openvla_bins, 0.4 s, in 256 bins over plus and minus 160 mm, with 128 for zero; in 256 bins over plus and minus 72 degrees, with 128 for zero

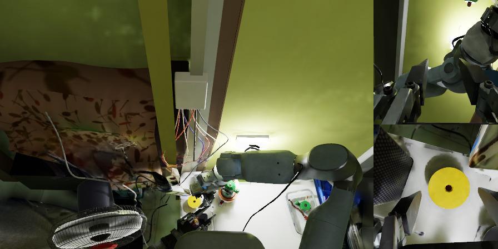R 40 312 1265, -37 57 73, -36 -81 45, 70. L 81 305 1056, 79 -53 31, -60 -57 56, 36. Camera 1300, 0 -49 -87

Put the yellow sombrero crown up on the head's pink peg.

123 134 138 128 128 128 177 128 128 128 128 128 128 91
